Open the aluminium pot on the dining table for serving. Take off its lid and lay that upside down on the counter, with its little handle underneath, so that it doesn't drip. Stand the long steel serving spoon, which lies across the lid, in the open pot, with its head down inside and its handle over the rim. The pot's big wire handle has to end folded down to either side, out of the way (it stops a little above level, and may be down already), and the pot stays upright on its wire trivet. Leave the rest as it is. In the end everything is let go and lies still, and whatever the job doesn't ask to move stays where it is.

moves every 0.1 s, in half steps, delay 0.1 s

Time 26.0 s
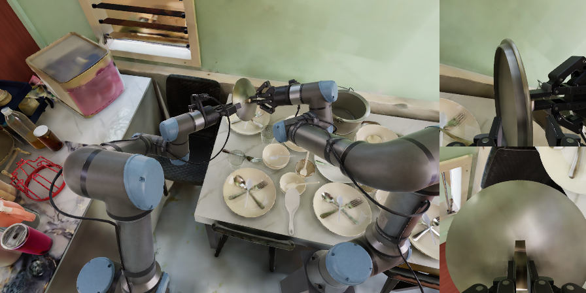C556 R531697439423551538523578442014 L517695430578521558558442443047

L510504507500498500492
L502500500500500500487
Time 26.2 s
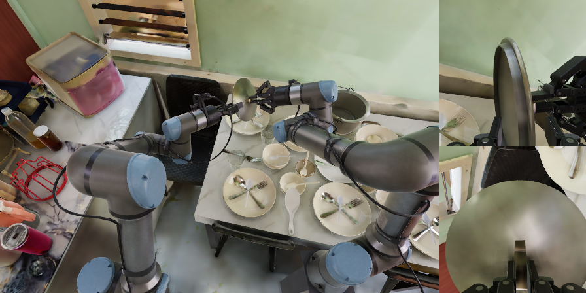C556 R531697439422551538523578442014 L518695431578521559558442443039

L500500500500500500494
L498500498500500500466
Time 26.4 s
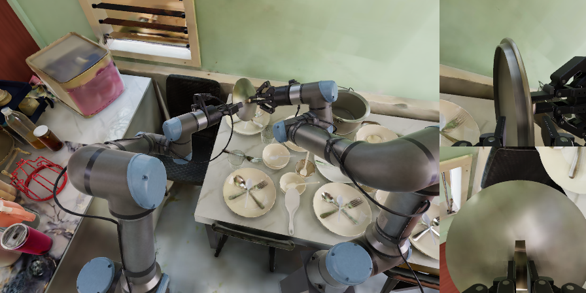C556 R531697439422551538523578442014 L518695431578521558558442443034

L498500500500500500470
L498500498500500500472
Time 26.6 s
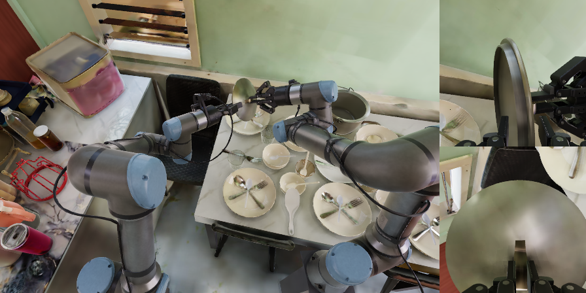C556 R531697439422551538523578442014 L518695431578521559558442443026

L500500500500500500486
L500500500500500500489
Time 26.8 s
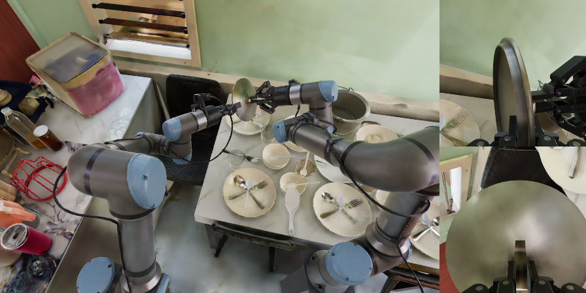C556 R531697439422551538523578442014 L518695431578521559558442443016

L500500500500500500489
R500500500500500502528 L500500500500500500489
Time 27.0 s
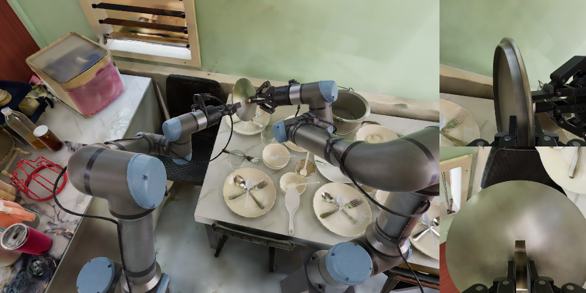C556 R531697439423551538523578442014 L518695431578521559558442443016

R500500500500500502528
R502498500500500500528
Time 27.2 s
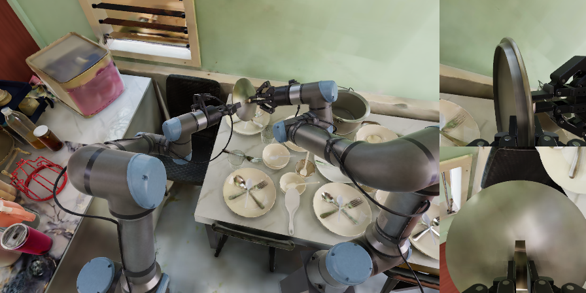C556 R531697439422550538522578442026 L518695431578521559558442443016

R504502500500502500516
R523490492
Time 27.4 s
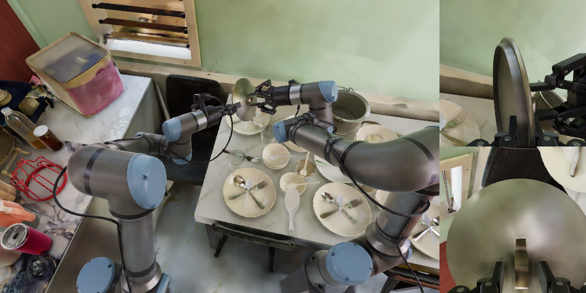C556 R531697439422550538523578442041 L518695431578521559558442443016

R539476483
R588464472502492494500 L480502499499498508490
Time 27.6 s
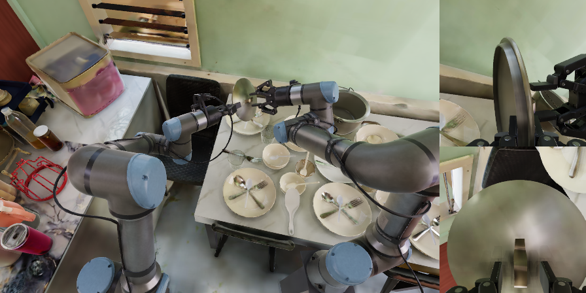C556 R534695437422550538522578442042 L518695431578521559558442443016

R620460468505484490500 L460506497499498514490
R656474479511468481500 L418510494498496528490
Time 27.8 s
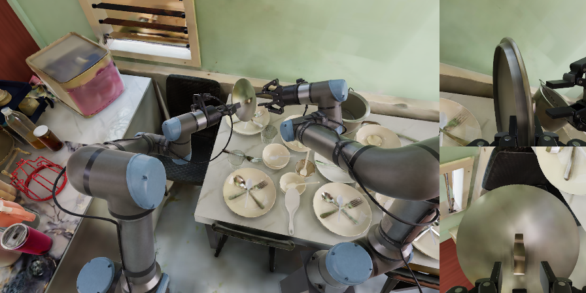C556 R545692434422552535527578444042 L515696431577525559561444444016

R663488491516458475500 L392514492497496536490
R672502500518452471500 L366516489497494546490
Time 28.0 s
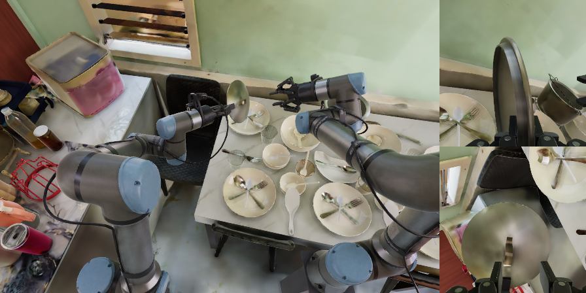C556 R559691433422557527540578451042 L506698431573534560567450445016

R672504500518452471500 L360518488497494548490
R672506500518452471500 L354518488497494550490
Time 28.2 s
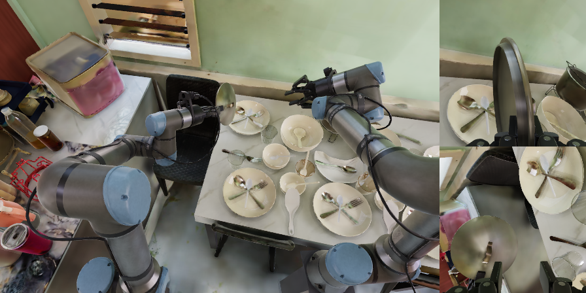C556 R571691433424561521550577460042 L497699430568542560573458447016

R672508502518450471500 L354518488497494550490
R672508500516450471500 L354518488499492550490
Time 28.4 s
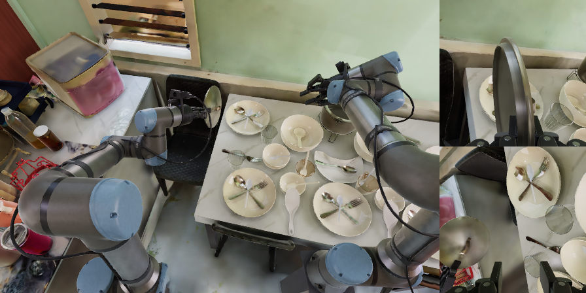C556 R587692433427567513563573473042 L483701429559553561580469449016

R672510502516452471500 L354518488499492550490
R672510502516452471500 L354520488497494550490
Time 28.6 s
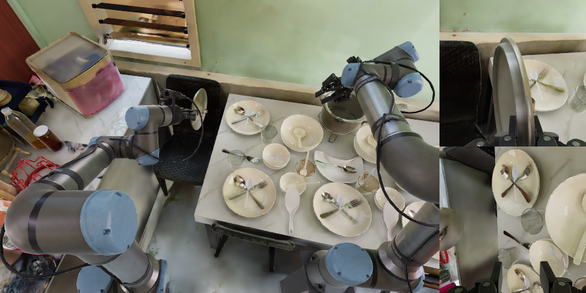C556 R606692433434575503574566492042 L467703428545564562586486452016

R674510502518452471500 L354520488495494550490
R674510502516450469500 L354520488497494550490
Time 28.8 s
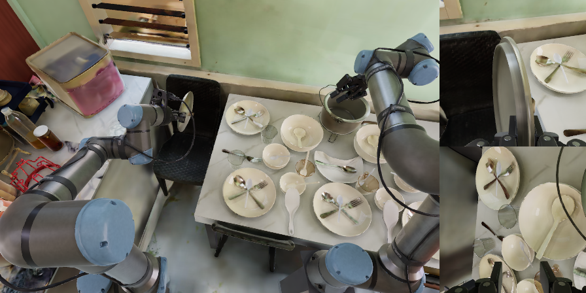C556 R622693433441581498580559507042 L453705427533572561588499453016

R674510500516452469500 L354518488496494552490
R672510502516452471500 L352518488496494552490
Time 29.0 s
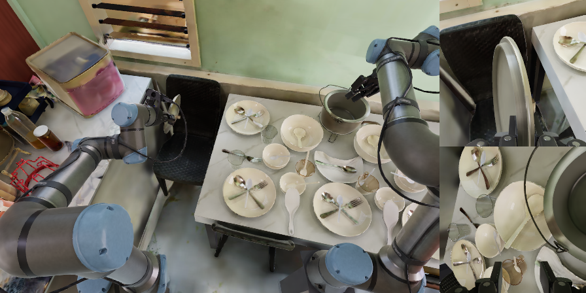C556 R634694433448585495583552519042 L443707426523575561589509455016

R674510500518452471500 L354518488497492550490
R674508502518450471500 L352518488497492550490
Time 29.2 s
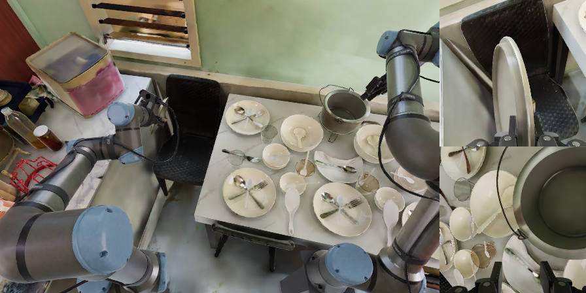C556 R654695433459591492583541539042 L426709425506579560586527457016

R674508502516452471500 L354518488497494550490
R674512502516452471500 L352518488497494550490
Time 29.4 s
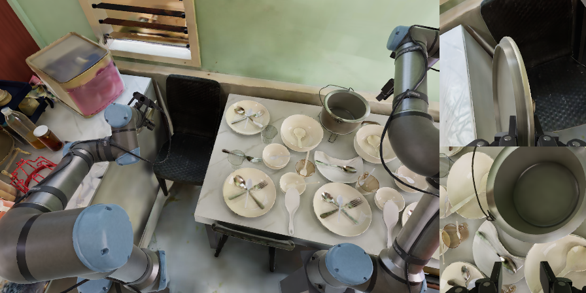C556 R666695433467594491580533550042 L416710424495580560583536458016

R674514502516452471500 L354520488497494550490
R670532502516454471500 L354520488497492550490
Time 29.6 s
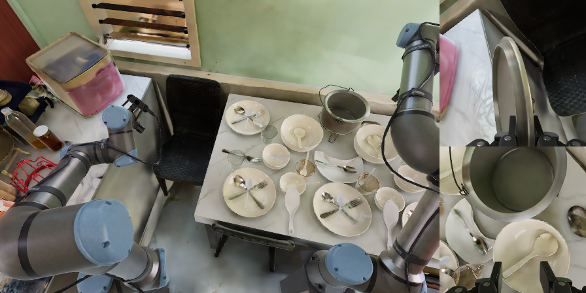C556 R681696433477597492574523564042 L403712423481579559577549459016

R666546504514458473500 L354520488497494550490
R652578501512464477500 L356526488497494550490
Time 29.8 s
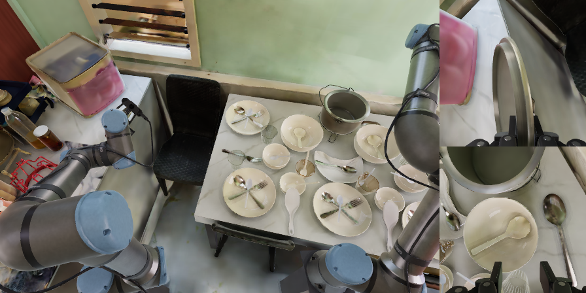C556 R697698434487599494565513575042 L389713422468575557569560460016

R642600500509468483500 L356532488495494548490
R616626498507478488500 L374560493495494542490
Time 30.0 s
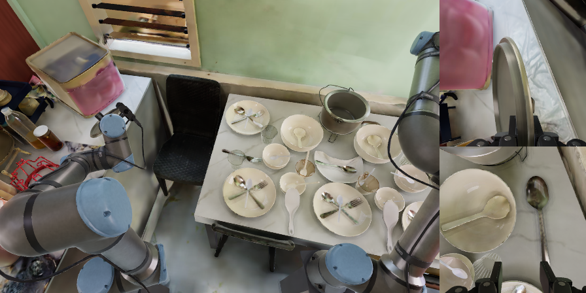C556 R714708434496600498554504584042 L373716421452568556557572461016

R600640499505486492500 L388584498496494534490
R574656499502494494500 L425610505498496522490
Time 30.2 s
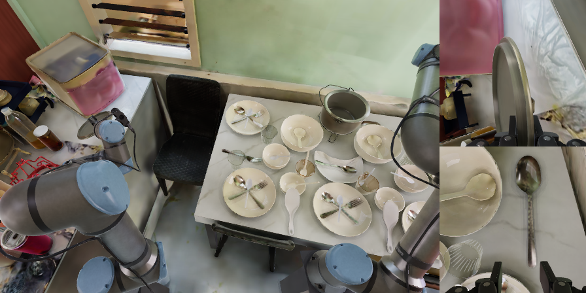C556 R721717434498600499551501586042 L364721421445564554551577461016

R564662498 L447616508499498512490
R552660498 L475596508
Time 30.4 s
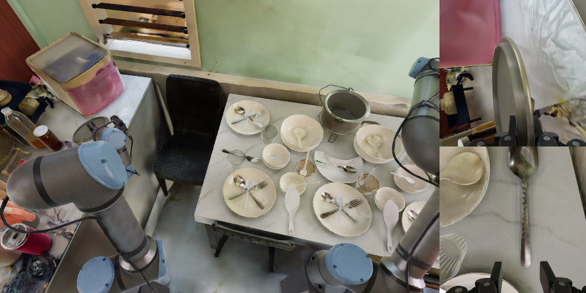C556 R729734434501600500549500587042 L357734422440560553545580461016

R550656497 L485572507
R538622497 L496540504
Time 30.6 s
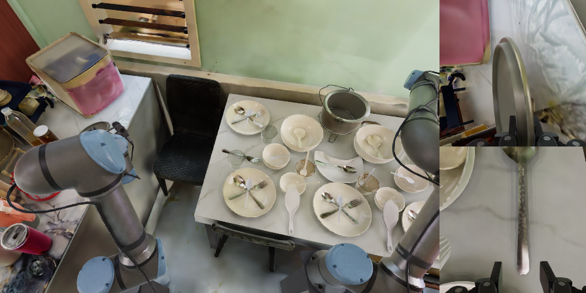C556 R734748434501600500549500587042 L355741422440560553545580461016

R528592496 L496530504
R514544497 L496512502
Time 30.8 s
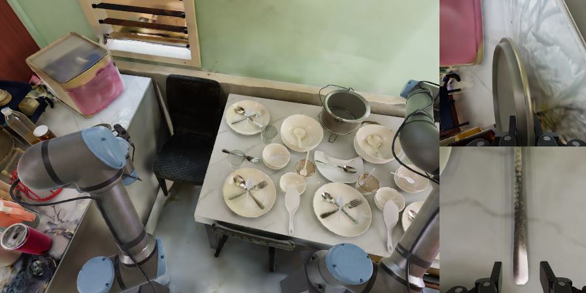C556 R736757434501600500549500587042 L355744423440560553545580461016

R506522498 L498504502
R502504498
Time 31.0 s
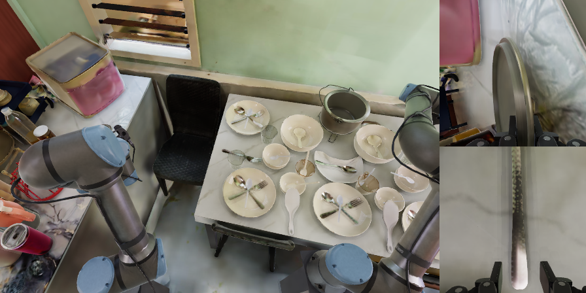C556 R737759434501600500549500587042 L355745423440560553545580461016

R502504498
hold
hold
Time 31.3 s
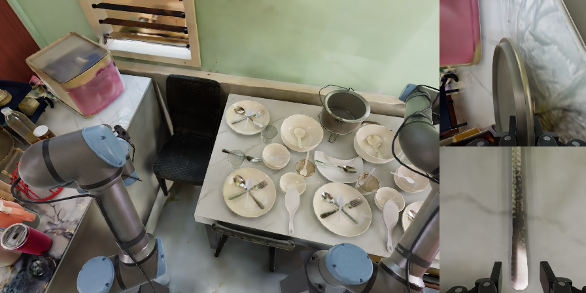C556 R737760434500600500549500587042 L355745423440560553545580461016

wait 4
R494522502500498500500 L500504500
R490546503500496500500 L500508500
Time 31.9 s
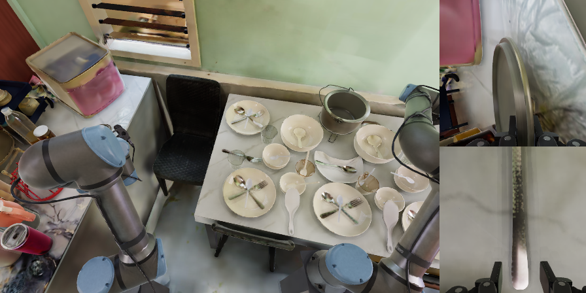C556 R737760433500600500549500587042 L355745423440560553545580461016

R486556503500494502500 L500510498500500500527
R486548505 L500508498500500500527
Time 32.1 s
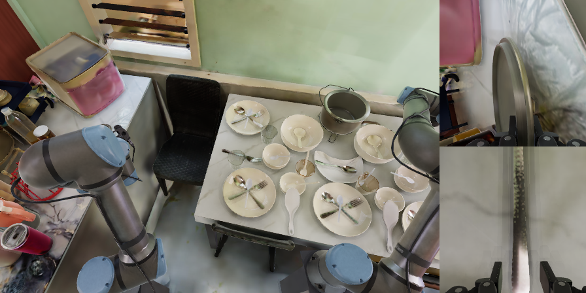C556 R736764434501600500548500588042 L355745423440560553545580461016

R490528503 L502504498500500500527
R492514501 L502504496498500500518
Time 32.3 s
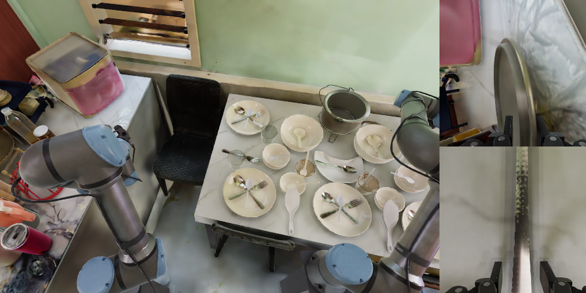C556 R736768434500600500547500588042 L355745423440559553545581461030

R496504502500498500491 L513492487498500500506
R496502502500498500491 L524478478
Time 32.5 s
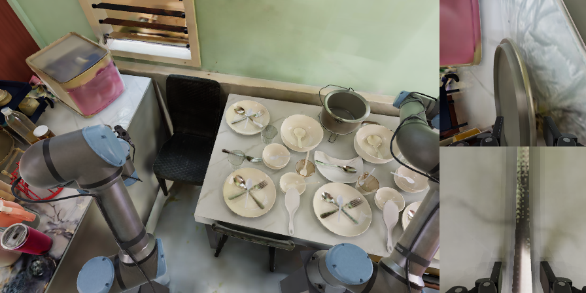C556 R735769434500600500547500588041 L355745422440560553545580461042

R496498502500498500463 L553446454
R496500500500500500471 L573426437
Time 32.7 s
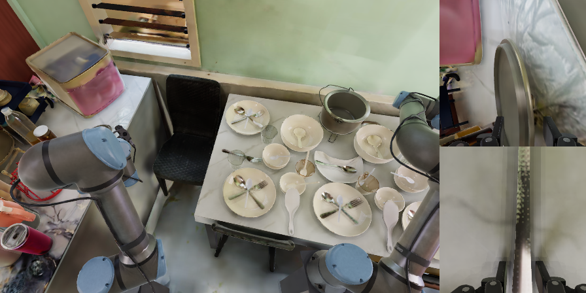C556 R735769434500600500546500589031 L359741419440560553545580461042

R496500500500500500473 L573426437
R496498502500500500484 L556444450
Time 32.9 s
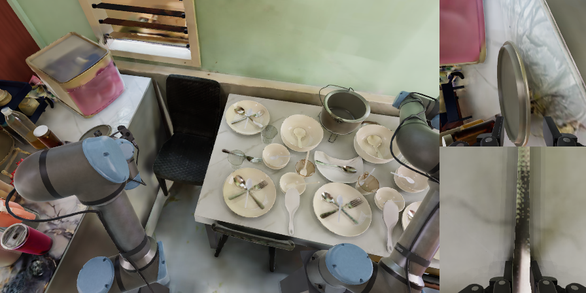C556 R735769434500600500546500589020 L365735414440560553545580461042

R496498502500500500484 L528474474
R496498502500500500484 L513490489
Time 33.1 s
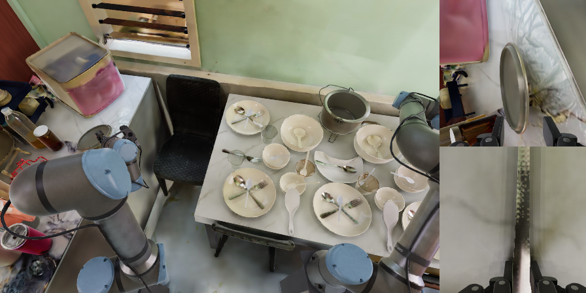C556 R735770434500600500546500589020 L370729410440559553545580461042

hold
hold
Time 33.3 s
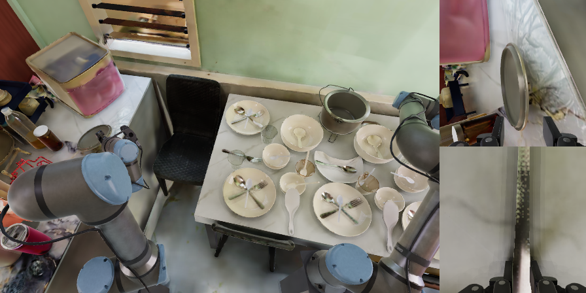C556 R735769434500600500546500589020 L370729410440560553545580461042

hold
hold
hold
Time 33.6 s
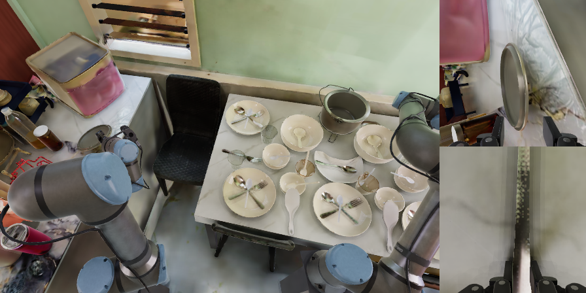C556 R735769434500600500546500589020 L370730410440560553545580461042

R500478500
R500458500
R500412500
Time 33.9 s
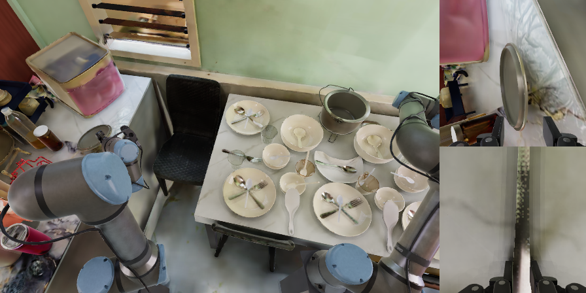C556 R735768434500600500546500589020 L370730410440560553545580461042

R502380500
R502348502
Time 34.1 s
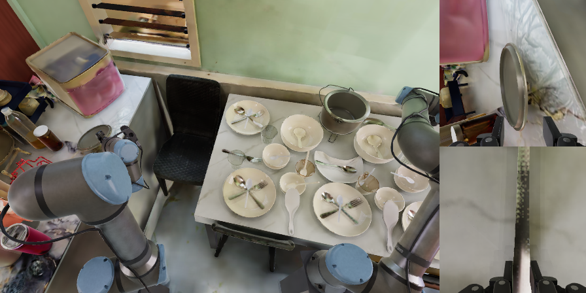C556 R735760434500600500546500589020 L370730409440560553545580461042

R502340502
R498334502
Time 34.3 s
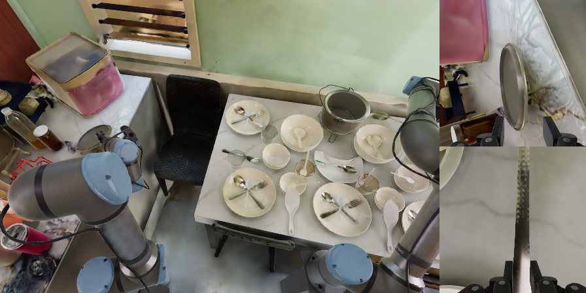C556 R735742434500600500546500589020 L370730409440560553545580461042

R496334500
R470342502495500492490
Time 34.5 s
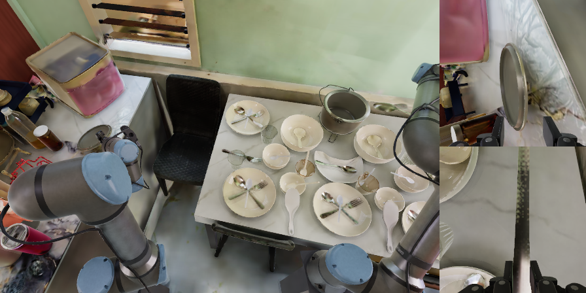C556 R734727434500600500546500589020 L370730409440560553545580461042

R446350504491498483490
R403374509486498471490
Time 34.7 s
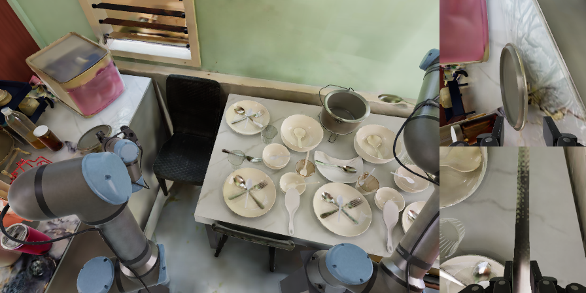C556 R730713434504600497546501589020 L370730409440560553545580461042

R383394510484498467490
R363414510483498463490
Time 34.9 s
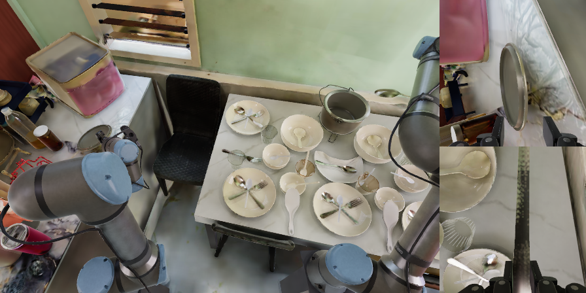C556 R720703435515599492545500589020 L370730409440560553545580461042

R363418508481496461490
R359424508481496461490
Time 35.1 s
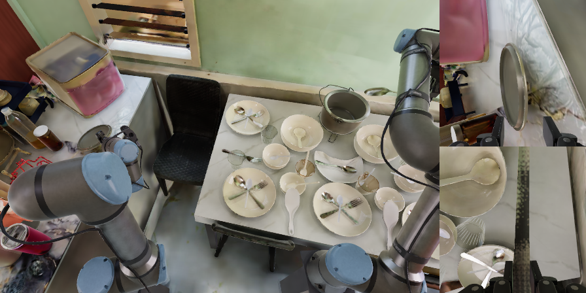C556 R710697436524596488545500589020 L370730409440560553545580461042

R357426510481496461490
R367484511482498465490
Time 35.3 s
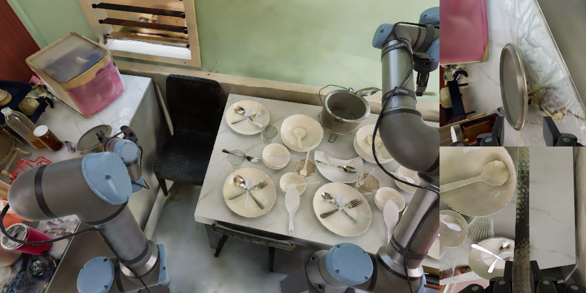C556 R694689437539590481543500590020 L370730409440560553545580461042

R379538512484498469490
R423610509491500481490
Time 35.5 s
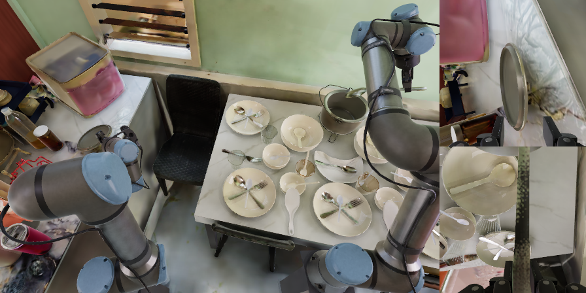C556 R685689438546586478543500590020 L370730409440560553545580461042

R459638509497500492490
R490636505
